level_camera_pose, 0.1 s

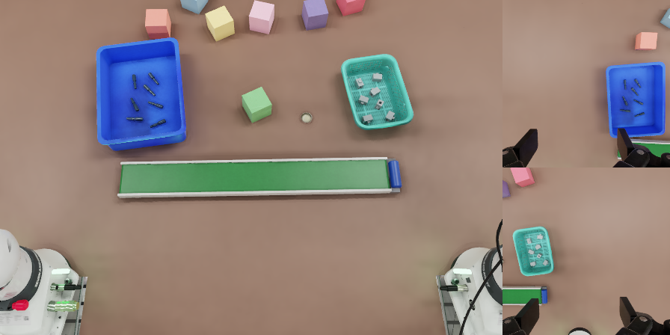R 554 514 599, 0 100 -5, 100 0 3, 86. L -524 569 638, -1 100 -1, 100 1 6, 86. Camera 1038, -2 94 34, 100 2 0
R639628400500600495600500503086 L369642409499600499600501506086

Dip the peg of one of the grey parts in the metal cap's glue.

R637630399500600495600500503060 L371644409499600499600501506060
